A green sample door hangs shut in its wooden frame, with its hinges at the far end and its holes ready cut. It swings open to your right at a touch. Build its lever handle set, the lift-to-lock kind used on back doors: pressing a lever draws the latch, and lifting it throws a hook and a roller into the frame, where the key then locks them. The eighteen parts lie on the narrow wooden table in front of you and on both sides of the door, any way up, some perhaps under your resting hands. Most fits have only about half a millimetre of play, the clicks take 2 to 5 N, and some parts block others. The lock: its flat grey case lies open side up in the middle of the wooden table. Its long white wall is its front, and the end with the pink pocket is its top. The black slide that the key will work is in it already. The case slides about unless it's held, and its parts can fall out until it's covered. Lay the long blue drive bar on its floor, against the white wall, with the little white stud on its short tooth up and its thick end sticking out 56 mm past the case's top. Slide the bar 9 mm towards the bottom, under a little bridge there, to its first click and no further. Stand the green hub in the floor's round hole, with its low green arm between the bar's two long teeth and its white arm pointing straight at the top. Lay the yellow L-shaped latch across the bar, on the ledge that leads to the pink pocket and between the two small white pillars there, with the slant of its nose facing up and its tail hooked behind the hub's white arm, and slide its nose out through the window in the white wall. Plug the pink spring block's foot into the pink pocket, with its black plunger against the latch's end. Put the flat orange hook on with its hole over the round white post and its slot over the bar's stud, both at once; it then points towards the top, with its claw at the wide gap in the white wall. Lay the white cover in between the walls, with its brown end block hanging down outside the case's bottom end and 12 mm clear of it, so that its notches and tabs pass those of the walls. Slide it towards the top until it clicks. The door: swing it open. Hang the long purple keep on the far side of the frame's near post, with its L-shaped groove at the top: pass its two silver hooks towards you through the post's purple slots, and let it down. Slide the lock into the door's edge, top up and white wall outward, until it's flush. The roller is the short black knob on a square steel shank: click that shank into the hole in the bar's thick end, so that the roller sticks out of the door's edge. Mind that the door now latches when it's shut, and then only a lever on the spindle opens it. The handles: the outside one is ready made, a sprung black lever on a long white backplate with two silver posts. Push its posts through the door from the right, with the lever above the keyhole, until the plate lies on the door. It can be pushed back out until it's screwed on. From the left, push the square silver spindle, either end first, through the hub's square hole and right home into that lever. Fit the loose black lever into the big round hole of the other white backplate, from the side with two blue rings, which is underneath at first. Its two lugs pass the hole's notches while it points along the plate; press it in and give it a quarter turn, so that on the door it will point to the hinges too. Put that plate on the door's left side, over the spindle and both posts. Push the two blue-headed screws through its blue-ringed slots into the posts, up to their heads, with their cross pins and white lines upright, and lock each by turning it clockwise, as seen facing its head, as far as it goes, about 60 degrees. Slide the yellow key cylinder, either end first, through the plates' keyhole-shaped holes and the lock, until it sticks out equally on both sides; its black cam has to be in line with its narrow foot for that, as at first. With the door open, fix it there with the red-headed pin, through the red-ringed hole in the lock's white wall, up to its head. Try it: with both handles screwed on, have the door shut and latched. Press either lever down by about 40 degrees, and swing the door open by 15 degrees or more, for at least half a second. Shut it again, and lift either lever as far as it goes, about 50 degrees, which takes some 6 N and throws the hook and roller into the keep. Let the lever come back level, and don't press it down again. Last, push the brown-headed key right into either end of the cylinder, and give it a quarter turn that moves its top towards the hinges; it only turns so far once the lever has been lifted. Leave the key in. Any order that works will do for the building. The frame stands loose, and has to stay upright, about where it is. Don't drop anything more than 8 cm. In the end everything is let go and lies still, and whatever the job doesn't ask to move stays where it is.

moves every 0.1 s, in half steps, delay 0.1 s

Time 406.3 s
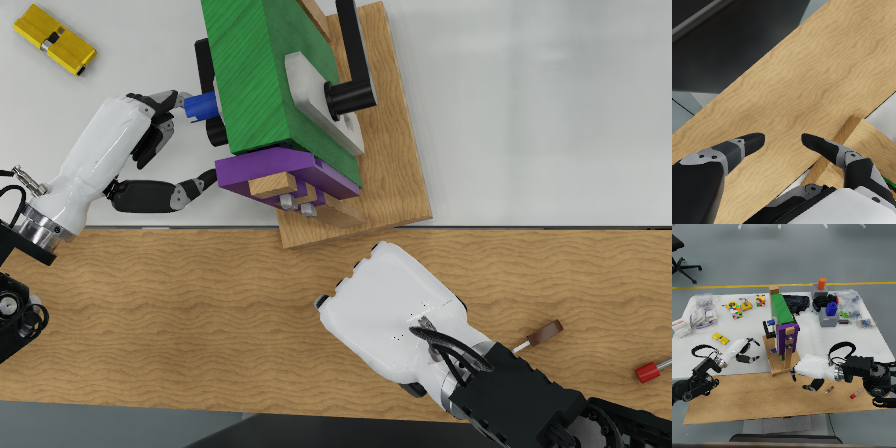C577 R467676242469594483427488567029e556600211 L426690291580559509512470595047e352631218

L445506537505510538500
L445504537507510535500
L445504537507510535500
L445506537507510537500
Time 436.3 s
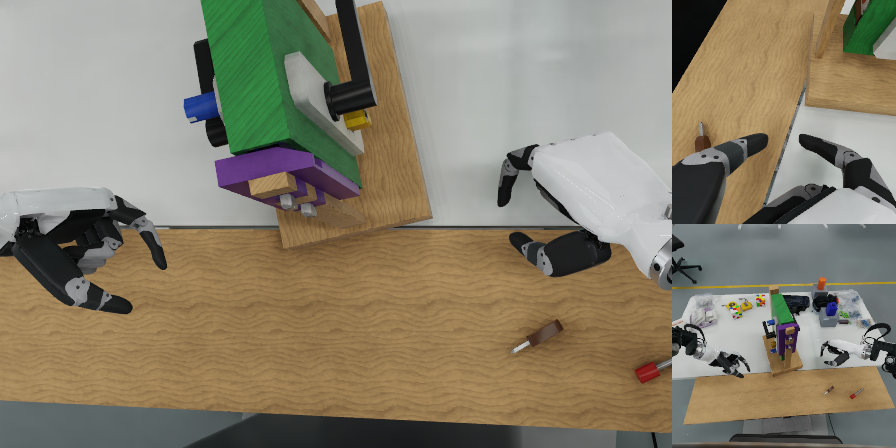C577 R500685266439578484469496595024e560623189 L420672257573532439524572565050e342601225

R553524445505496484500
R553526443504494482500
R553526443502494482500
R553524445502496482500
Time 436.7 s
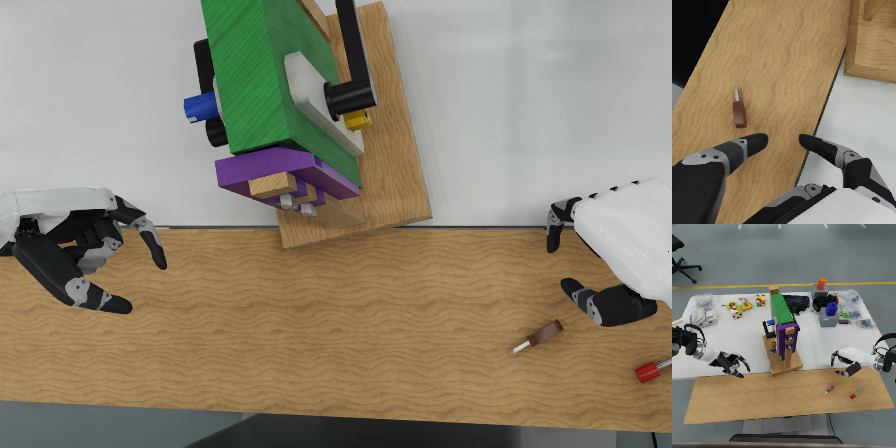C577 R511689256450586485465496594024e564617180 L420672257573532439524572565050e342601225

R553524445504496482500
R551524443504494482500
R551524441502494482500
R551526443502494482500
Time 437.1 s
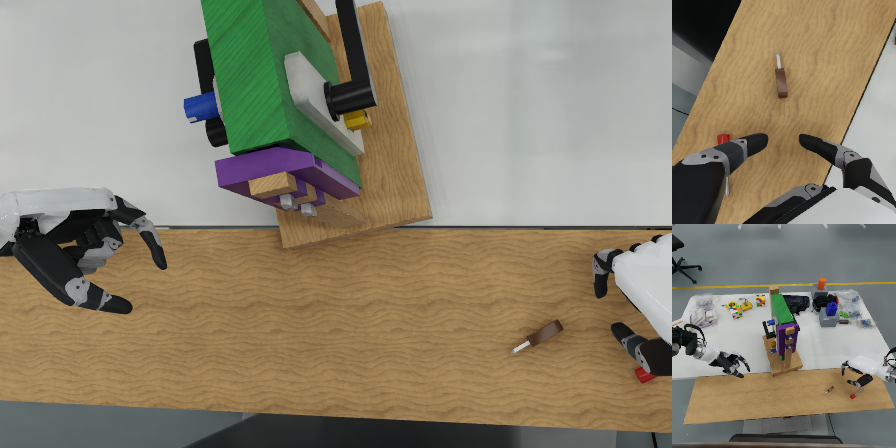C577 R521693246463592488460496592025e568612174 L420672257573532439524572565050e342601225

R549526445502496482500
R542522452503496486500
R531518463501498490500
R514524475
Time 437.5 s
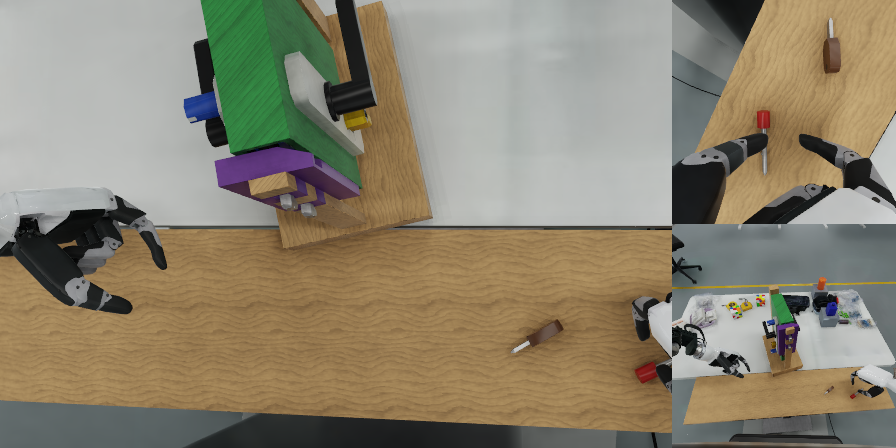C577 R529697238473596490457498590025e569608169 L420672257573532439524572565050e342601225

R502530482500500498500
R499530486
R497524490498500498500
R497520492
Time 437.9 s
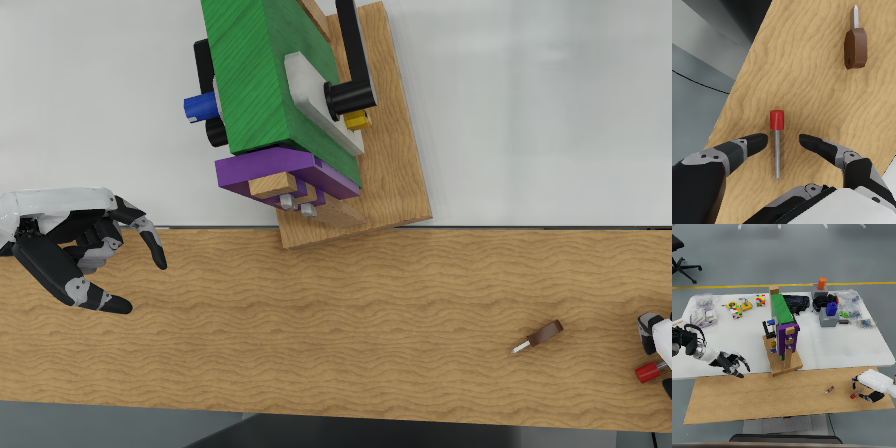C577 R529702235475596490457498590025e568610168 L420672257573532439524572565050e342601225

R499516492
R499514494
R499516492
R497516492
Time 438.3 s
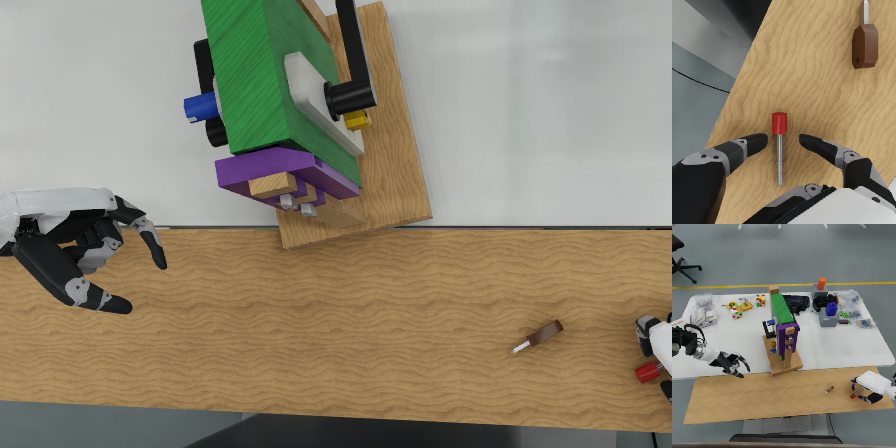C577 R530705235476596490457498590025e568611168 L420672257573532439524572565050e342601225

R497514492500498500500
R497510494
R499506494
R499504494
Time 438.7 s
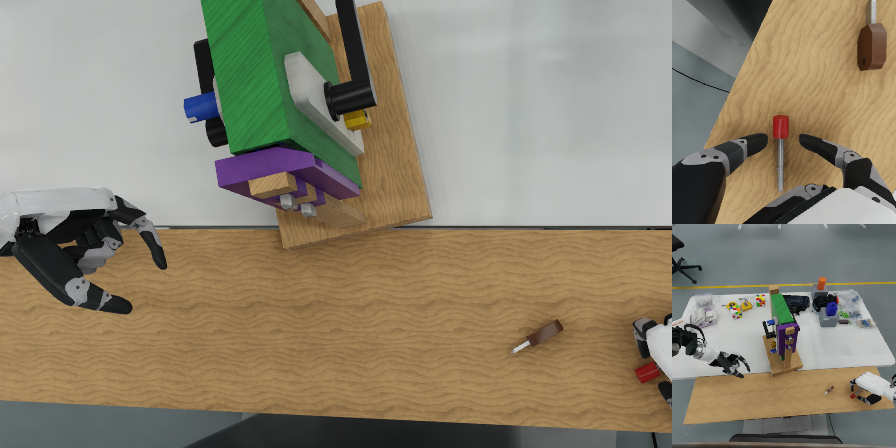C577 R529706234476597491456498590025e567613168 L420672257573532439524572565050e342601225

R499504494
R500504496
R500504496
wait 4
R498508498
R498514496
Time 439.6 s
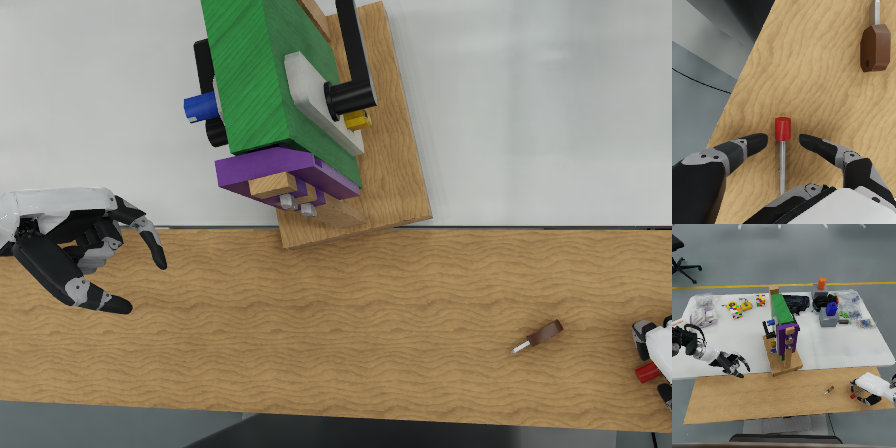C577 R529707234476597490456498590025e567613168 L420672257573532439524572565050e342601225

R496514498
R496512500
R496510500
R496510500
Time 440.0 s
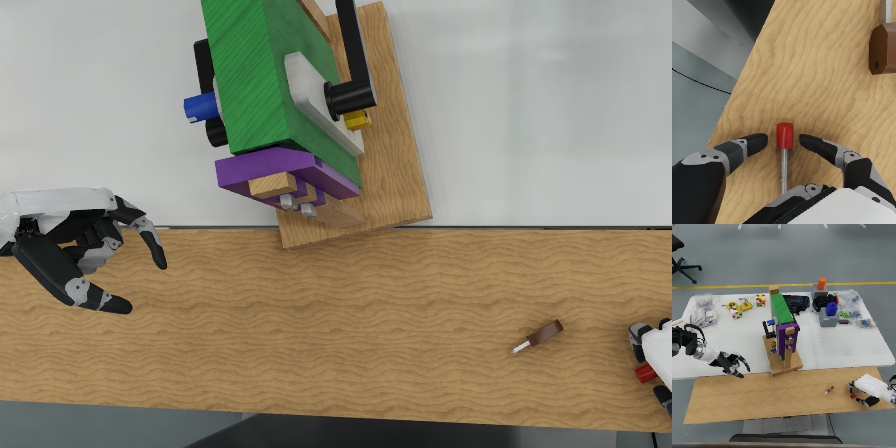C577 R529710233476597490456498590025e566615169 L420672257573532439524572565050e342601225

R496510500
R496506500
R498504500500502500484
R500504500500502500484
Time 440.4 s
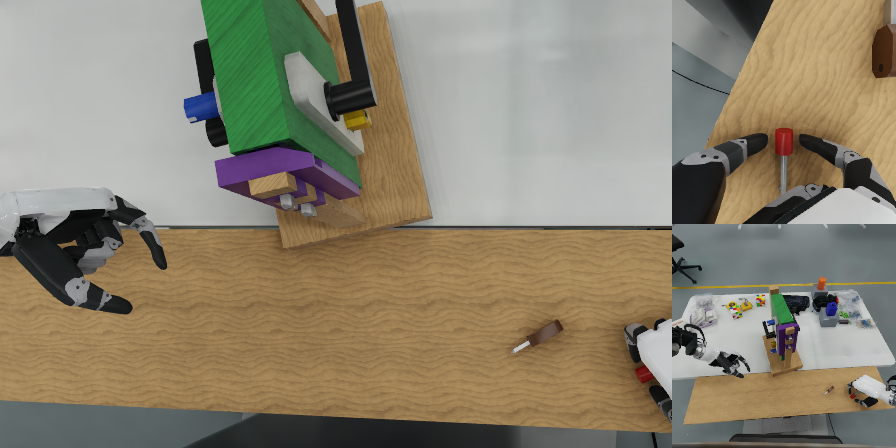C577 R528711233476597490457499590023e566616169 L420672257573532439524572565050e342601225

R500502500500500500481
R500500500500500500488
R500500500500500500491
R500500500500500500491
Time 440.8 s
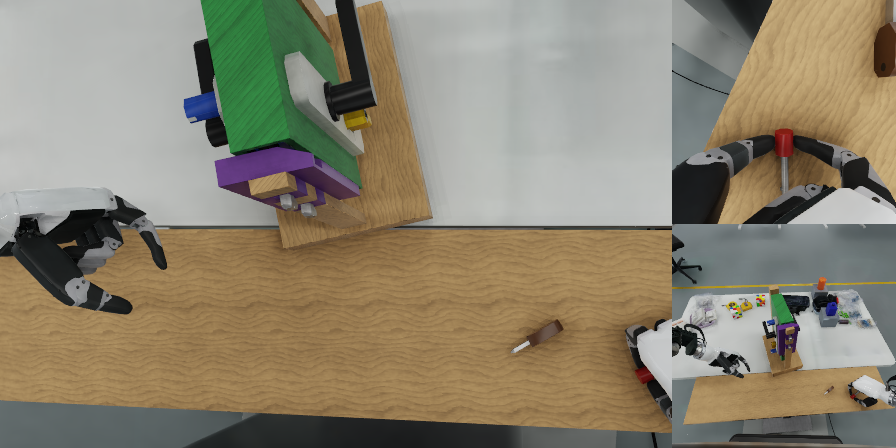C577 R528712233476596490457499590013e566616169 L420672257573532439524572565050e341600224

R500500500500500500491
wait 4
R496470500 L497500488503488490465
R492440501498500502491 L492500477504474482465
R498454502 L490504475499482490488
R478470500495504507491 L492502479499486490500
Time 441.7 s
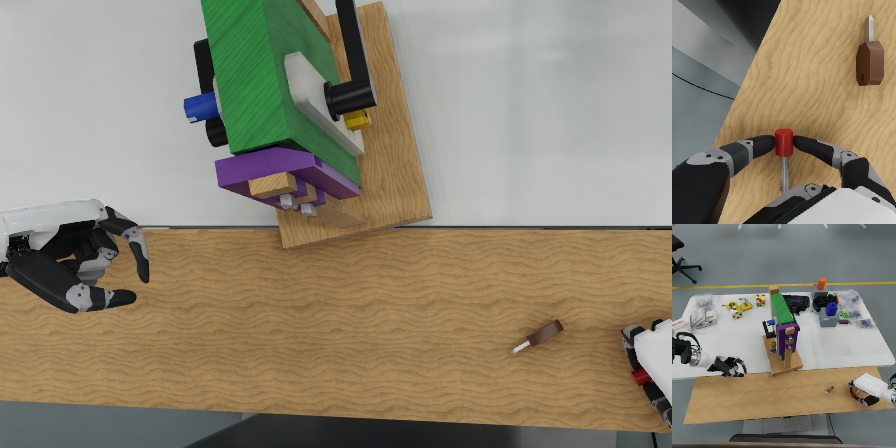C577 R527704233475596489457499590013e568612168 L419672254581527448521569569017e337600219

R450468501487508515491 L494500480503480484500
R446468503487506515491 L490504477501480488500
R444470505489506515491 L491504473499480488500
R436470506488508519491 L494502474501476484500
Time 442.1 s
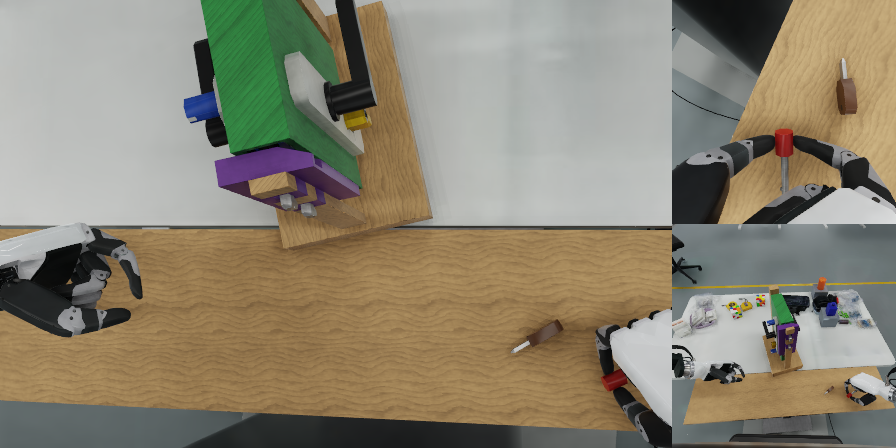C577 R517699232464591481462504593013e568611169 L418671251591518462518565574017e334599212

R438474504488508519491 L491504473501480486500
R438476504488508517491 L491504473501480488500
R434474504486508519491 L492502475501478486500
R438474506488506519491 L492504475499480486500
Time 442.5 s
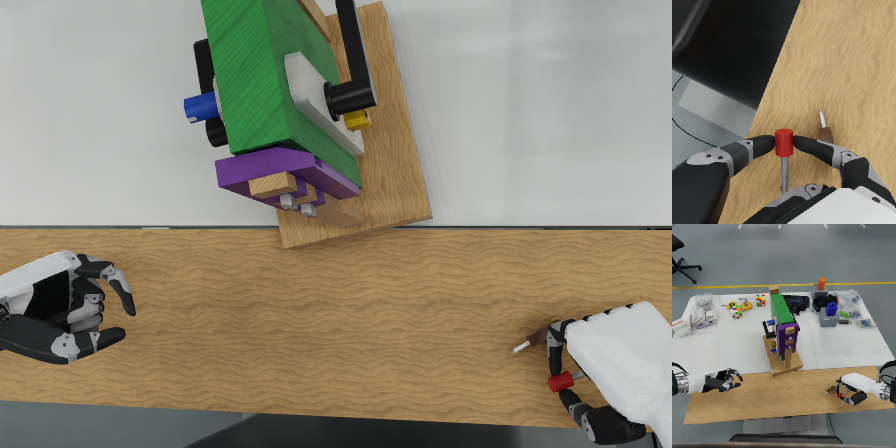C577 R504694232450583475468510594013e567614170 L416671247597509477513562578017e331599207

R438474504490506519491 L492504475499480486500
R432472504488508519491 L494502474501478486500
R438474502488506517491 L494504474501478486500
R436472504488506519491 L494504474499478486500
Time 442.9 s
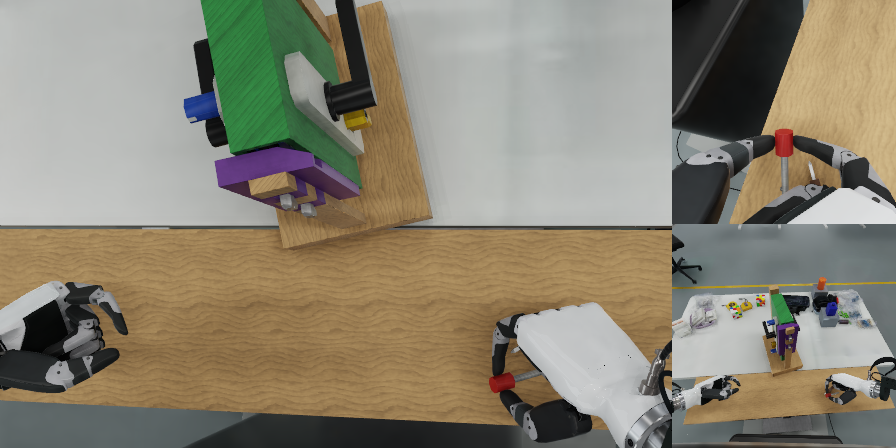C577 R492690232438573470472515595013e565619172 L414671243600498493507559580017e330602203

R432472504486508521491 L493504472499478484500
R438474504488508519491 L494504474501480486500
R438474502488508517491 L494506474501480486500e499532464
R432472502486508519491 L494504474501478486500e498536454
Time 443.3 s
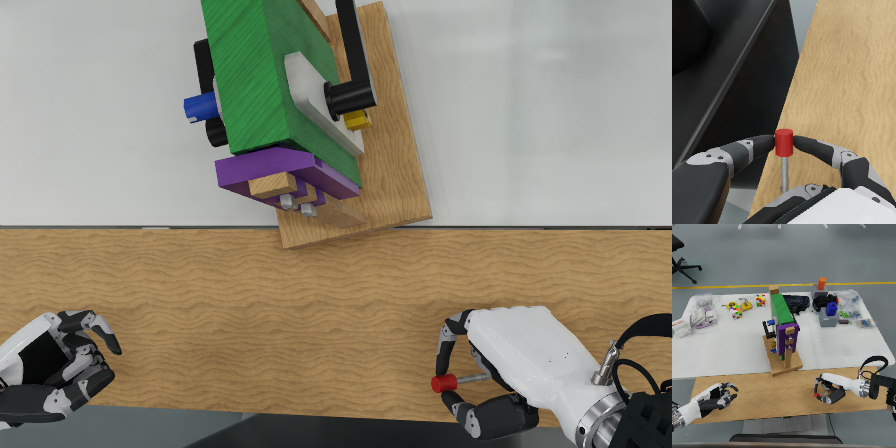C577 R480685233427560468477522595013e562624175 L413671239599487508501557582017e330607198

R436472502490506519491 L492504477499478488500
R436472502490506519491 L492504477501478486500
R432470502486508521491 L492502477501476484500
R436472504488508519491 L488506477499478486500
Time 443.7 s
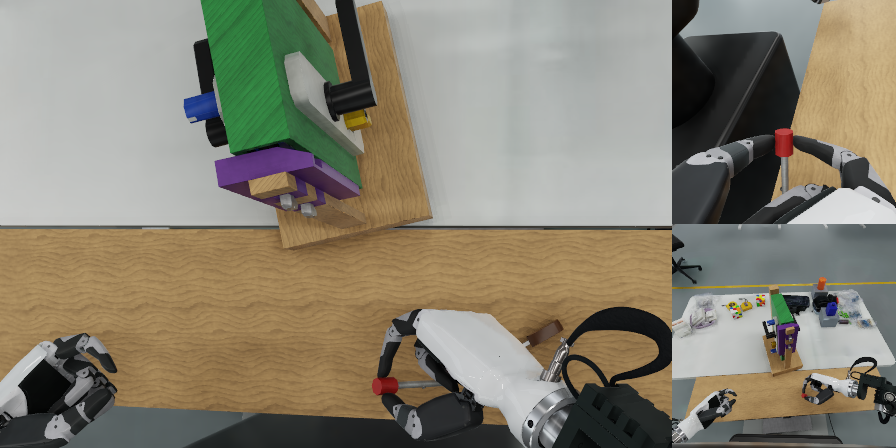C577 R467680233418546466478529593013e557630177 L411671234594477523494556582017e331614185

R438472504488508519491 L490504477501478486500
R432470502486508521491 L490504477501474484500
R438472502488508519492 L490506479499476486500
R438474500488508519492 L488504479501476488500
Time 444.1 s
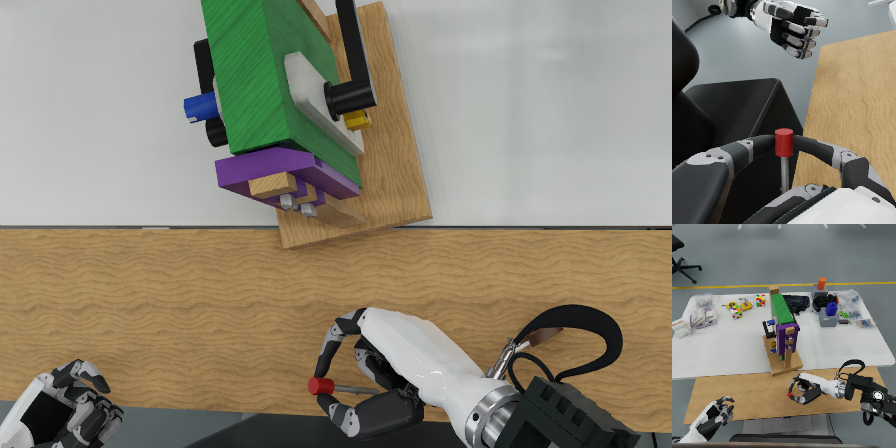C577 R455675233411532468480536591013e551636178 L409671230587466537488557582017e337621166

R432474500486508519492 L490502479501476486500
R438476500486508519492 L490504479499478486500
R438474500486508519492 L505496493501482488500e560516432
R434474498484510520492 L518488504501482490500e557516447
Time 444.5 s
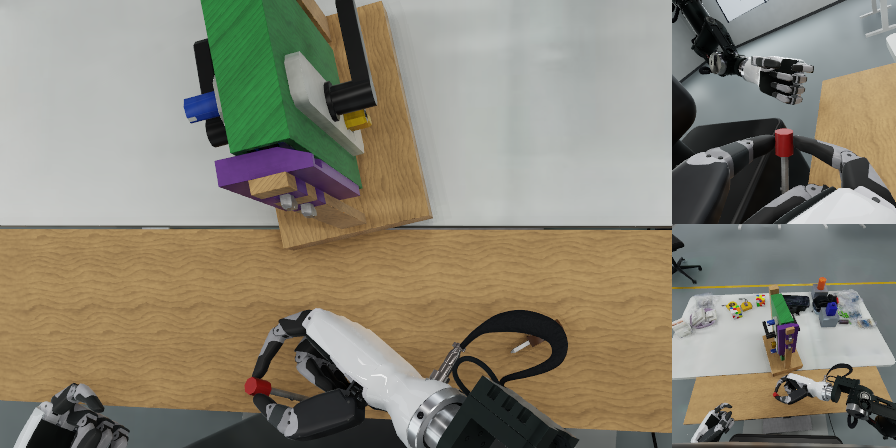C577 R442671233406516471480543588013e544642180 L409670226577458548482557580017e347625151

R438474500486508519492e465520513 L521484508501484492500
R438474500486508519492e465518515 L512492503500492496500
R440474507488510519492 L504498500
R442474501488508519492 Le530498473
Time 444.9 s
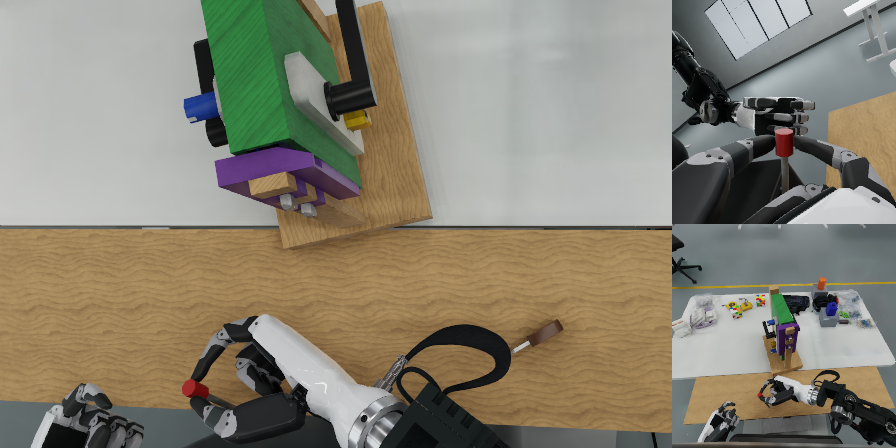C577 R430666233403501477480549585013e537646181 L411669227572455553478557579017e354627145

R464484499493504511492 Le537500466
R470486499495504509492e488502517 L496502500
R470488501493504509492e488500519
R475486508495504509492
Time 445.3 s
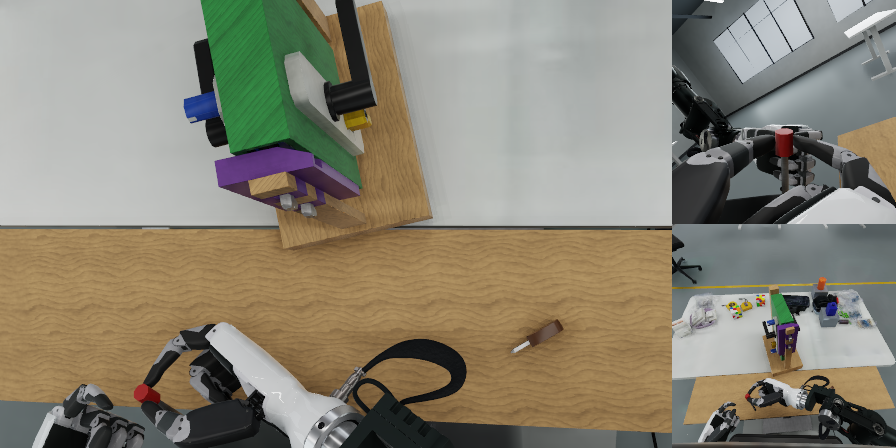C577 R423664232402492480479553582013e531649182 L411669227572455553478557579017e359626141

R478488504497504508492 Le540500472
R482490500497502506492 Le547500468
R486494499496502504492e495498516 L494502501
R488494501496502504492e500496520
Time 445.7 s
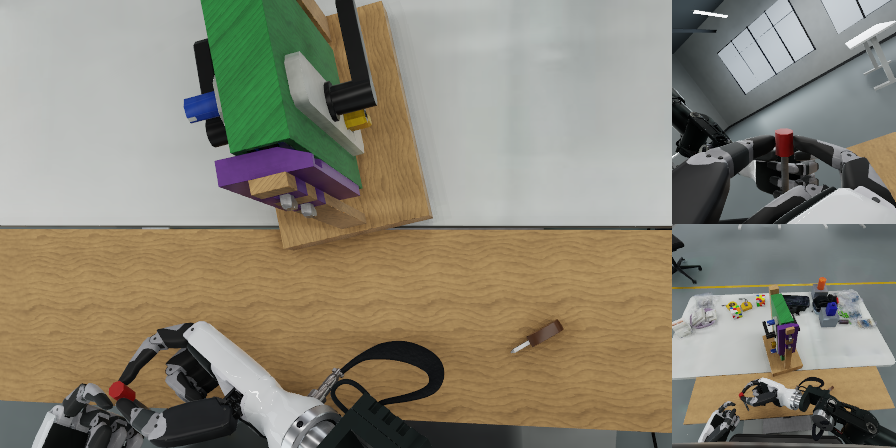C577 R418662232403486482477555581013e529650184 L411669227572455553478557579017e362626138

R493494509
R490496505498502502492 Le533502483
R488494501 Le533502483
R490496501498502504492
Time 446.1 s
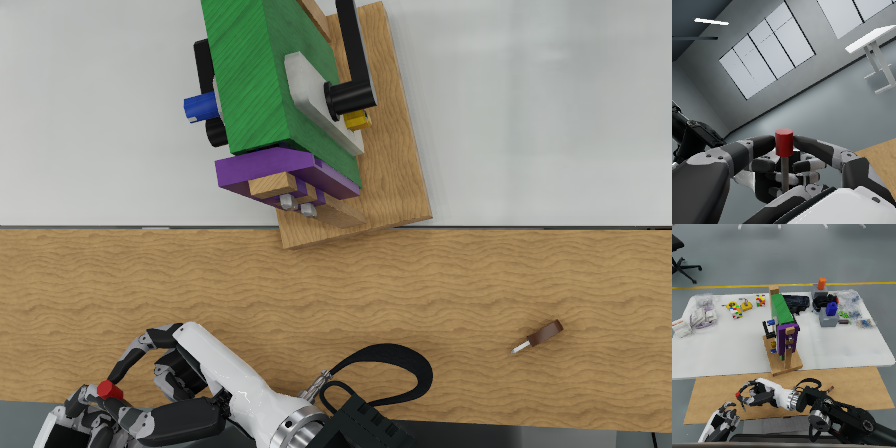C577 R417661233403485483478555580013e528649186 L411669227572455553478558579017e364626137

R496498500
Re505496512
Re507494513
R503498508
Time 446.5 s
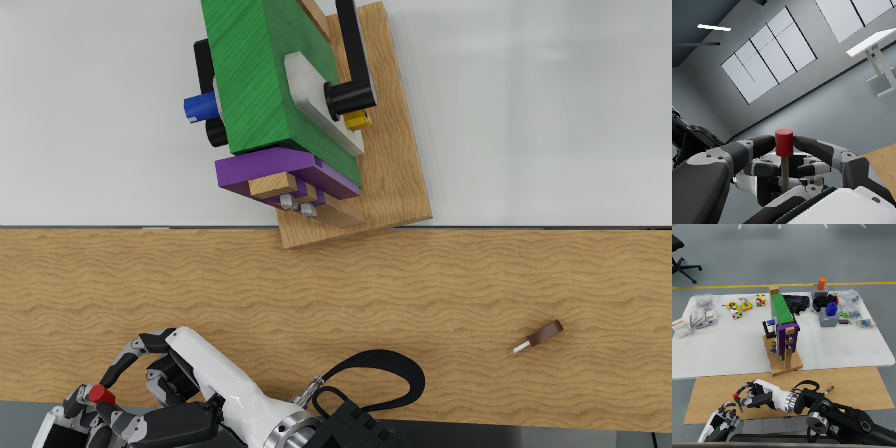C577 R416661232403483484477555580013e528649186 L411669227572455553478557579017e366626137

R500498504
hold
hold
hold
hold
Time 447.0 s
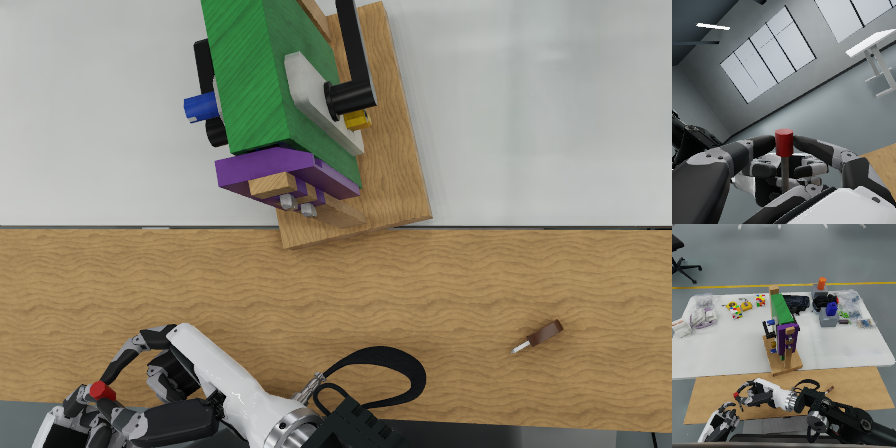C577 R416661233403483484477555580013e528649187 L411669227572455553478557579017e366626136

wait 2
L507496505
L513492509500500502500
L513492509
L511494507
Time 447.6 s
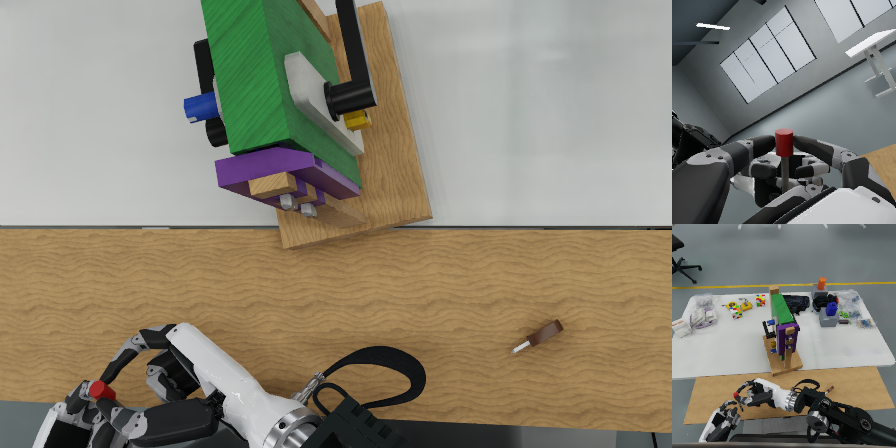C577 R416661233403483484477555580013e528649187 L413667229573456553477557579017e367627136

L511494507502500502500
L513494507
L511494507
L509494505500500500490
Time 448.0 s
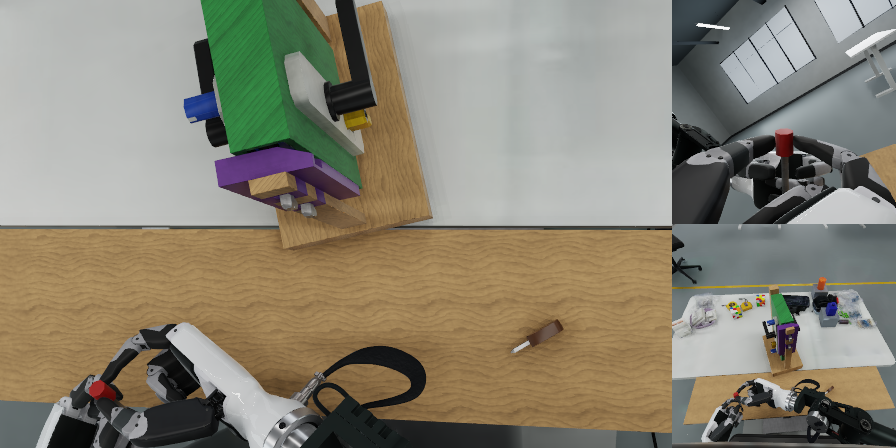C577 R416661233403484484477555580013e528649187 L415666230573456552477556579017e368627136

L506496503500500500490
L504498502500500500492
hold
hold
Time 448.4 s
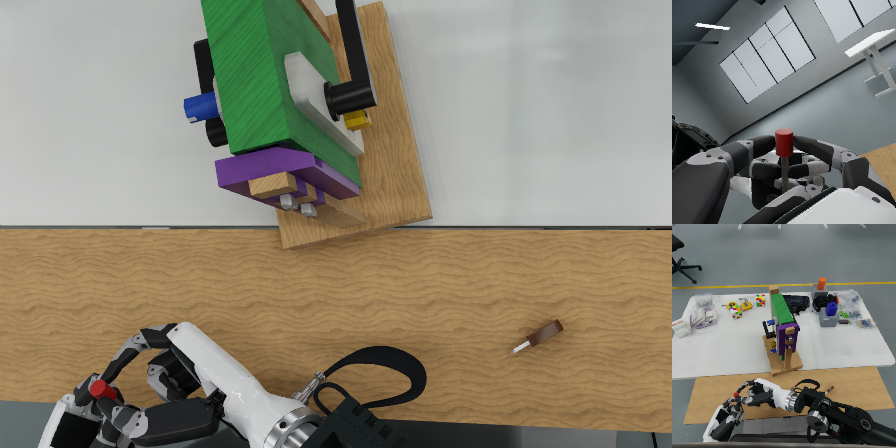C577 R416661233403484484478555580013e528649187 L416666230573456552477556579004e368627136

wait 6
L500500500500500500522
L500500500500500500522
L500500500500500500512
L500500500500500500505
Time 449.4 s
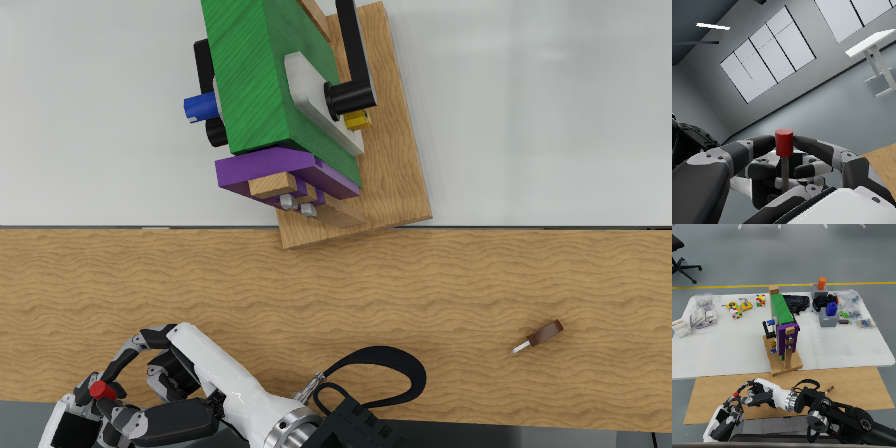C577 R416661233403484484477555580013e528649187 L416666230573456552477556579016e368627136

hold
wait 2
L493504495
L487508491
L483510490
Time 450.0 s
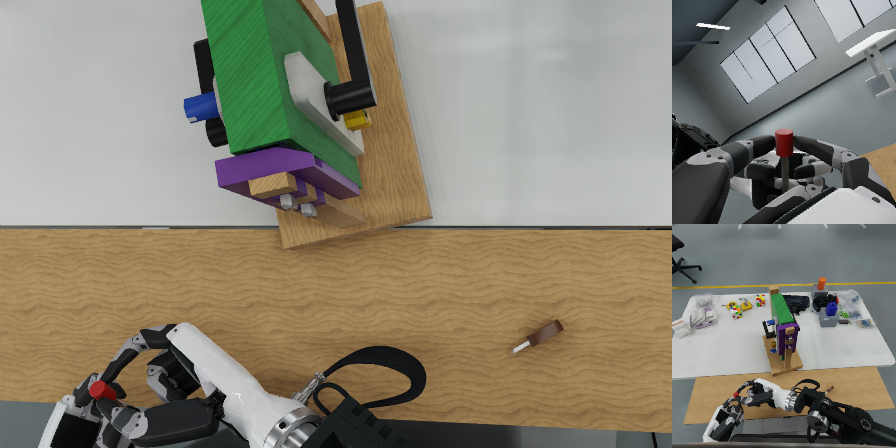C577 R416661233403484484477555580013e528649187 L415666230573456552477556579016e368627136

L489506493
L491504495
L489504493
L485508493
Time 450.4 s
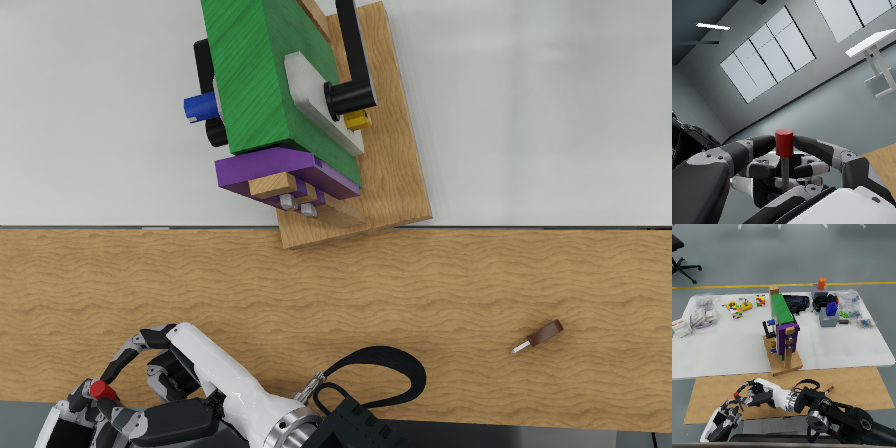C577 R416661233403484484477555580013e528649187 L413667228573456552477556579016e367627136

L485508493
L489506495
L496502496
Le510500495
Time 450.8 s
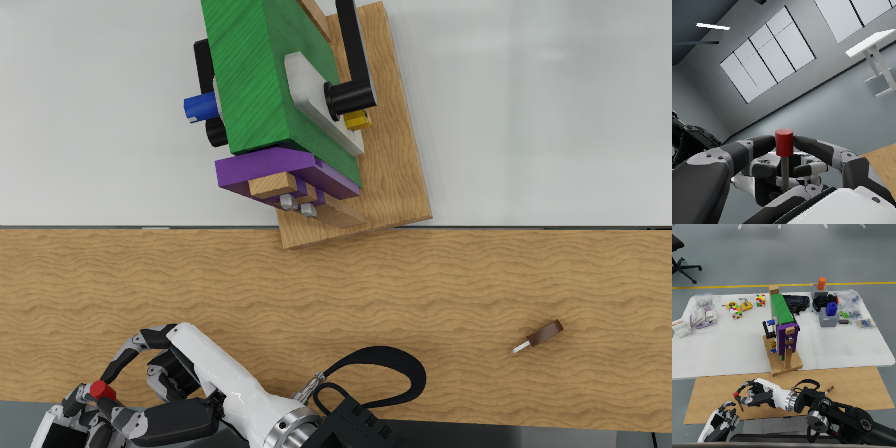C577 R416661233403484484477555580013e528649187 L411668227573456552477556579016e366626136

Le510500495
hold
hold
hold
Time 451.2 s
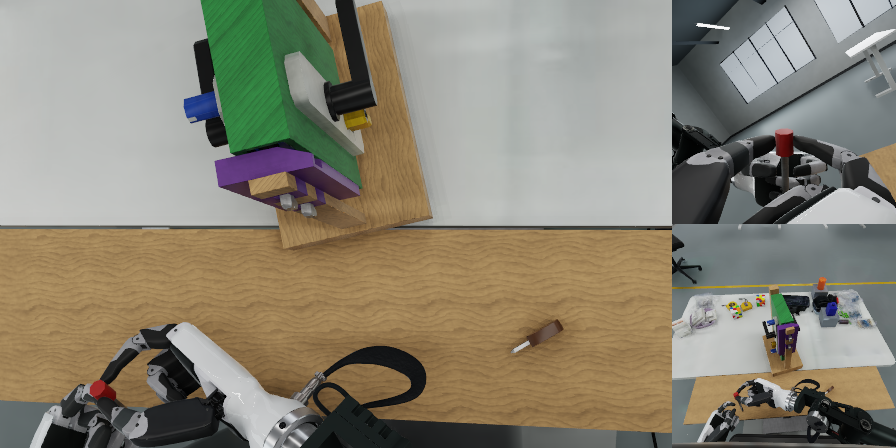C577 R416661233403484484477555580013e528649187 L411668227573456552477556579016e367626136

L507496505
L513492509
L513492509
L511494507
L511494507502498500500
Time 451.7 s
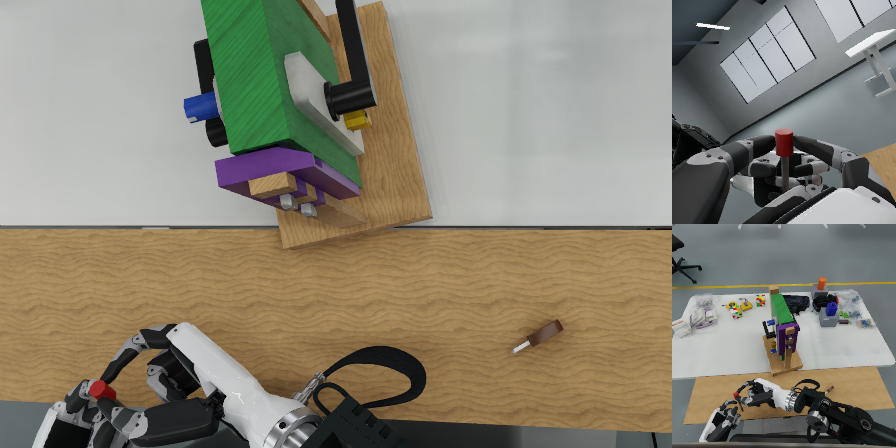C577 R416661233403484484477555580013e528649187 L413667229573456553477556579016e368627135

L513494507
L513492509
L509494507500500500488
L506496503500500500488
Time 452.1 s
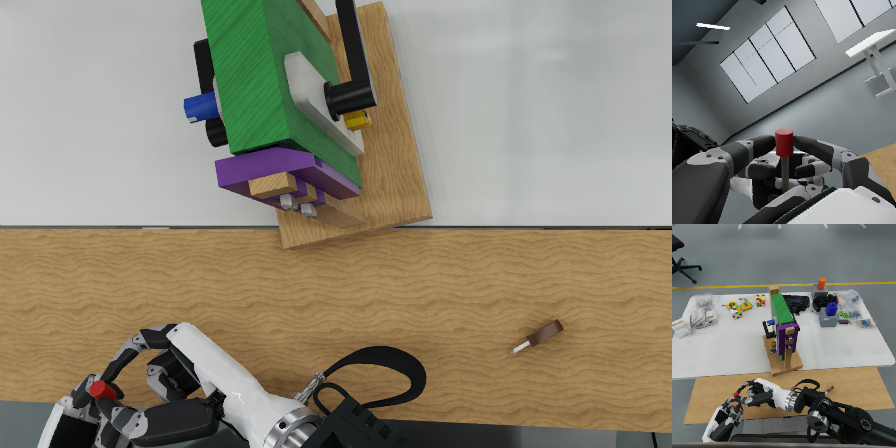C577 R416661233403484484477555580013e528649187 L415666230572456553476556579015e370627135

L504498502500500500490
hold
hold
hold
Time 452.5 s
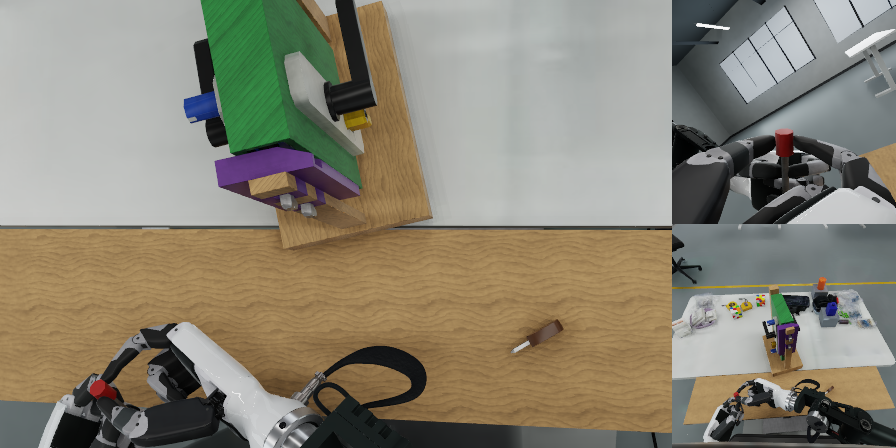C577 R416661233403484484478555580013e528649187 L416666230572456553476556579004e370627135

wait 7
R500500500500500500524
R500500500500500500524
R500500500500500500513
R502500502500500500505
hold
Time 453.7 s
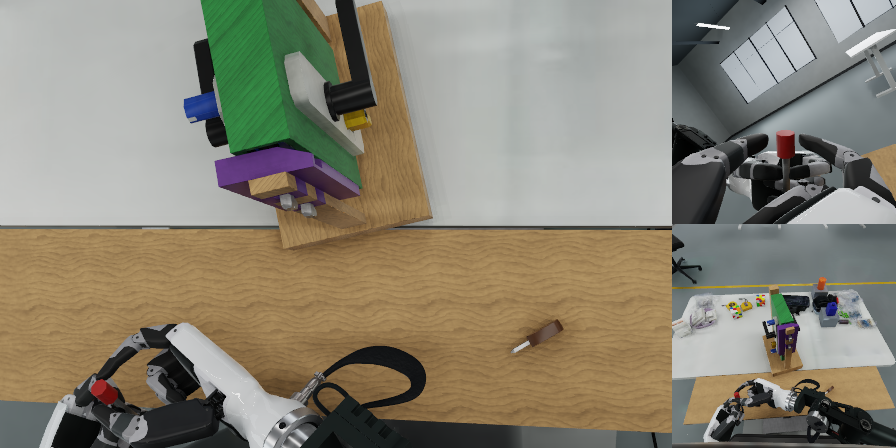C577 R416661233403483483477555580024e528649187 L416666230573456553476556579004e370627135

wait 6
R502500500
R504502502
R512502503
R518504502
R541510506504500498500e539482507
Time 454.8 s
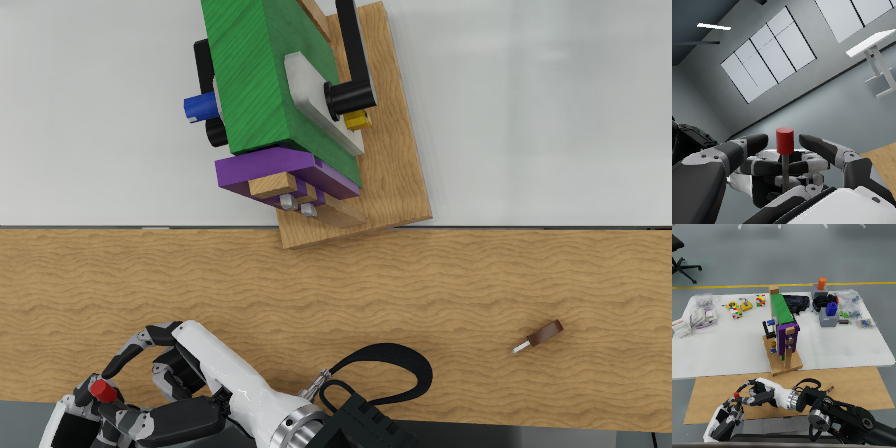C577 R418661234403483484477555580024e531648187 L416666230572456553476556579004e370627135

R561516510506498495500e555474503
R547514512505498493500 Le488500505
R529516509517498486500 L505510506501510514500e475506516
R521516508528496481500 L511520513504520526500
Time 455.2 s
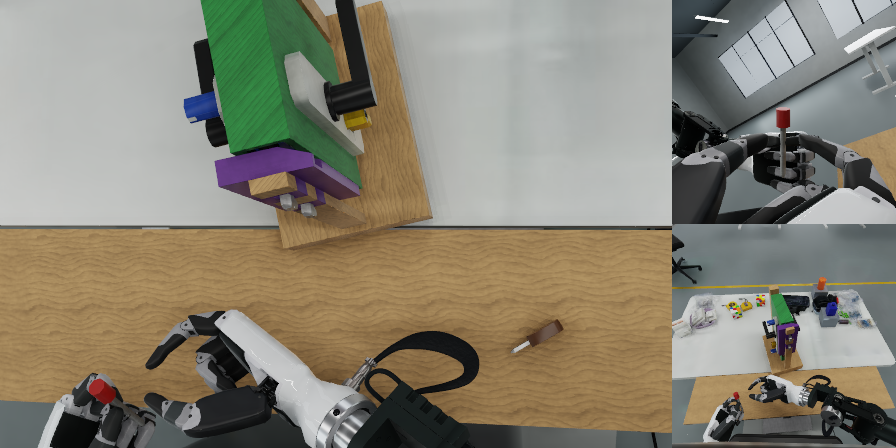C577 R427663235402489481478550584025e537645188 L416667231576459551476555580004e368628137

R521518512532496481500 L510522517507520530500
R519516512532496481500 L510522517507520532500
R519518512530496479500 L510522517505520530500
R517518510530496479500 L508520519505520530500
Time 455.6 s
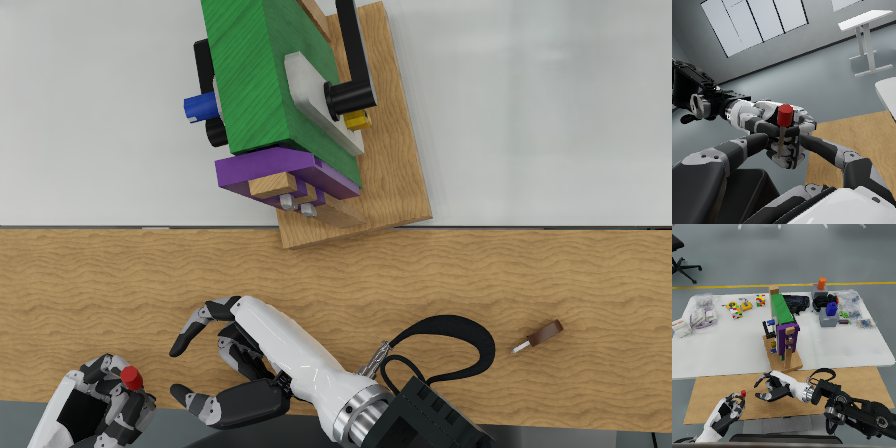C577 R431667238403509478482532593025e540642191 L419672234590476537477547585004e362630142

R517516510532496479500 L510520519507522530500
R517516510532494481500 L510520519507522530500
R517516510532494481500 L510522517507520530500
R519518512532496479500 L510520517507520530500
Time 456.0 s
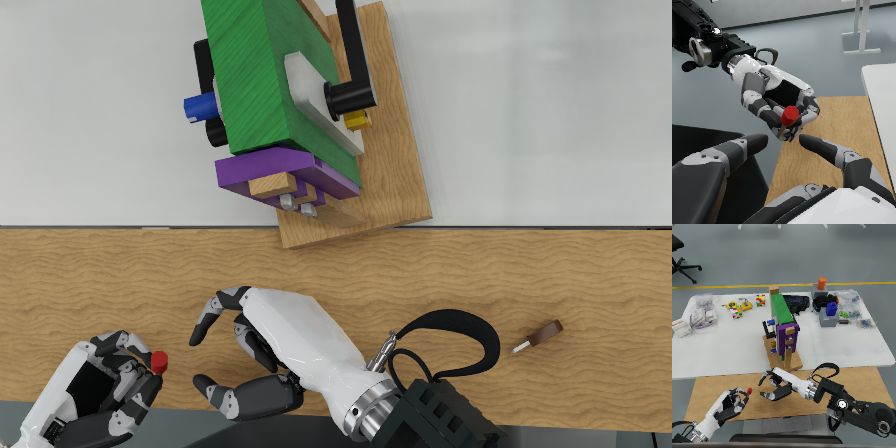C577 R434670239406528479481511598025e543639193 L422676237598495522482539590004e357633148

R519518512530496479500 L510520519507520530500
R517518510530496481500 L512520519507522530500
R517518510532496481500 L512520517505522530500
R517518512532496479500 L512518517507522530500
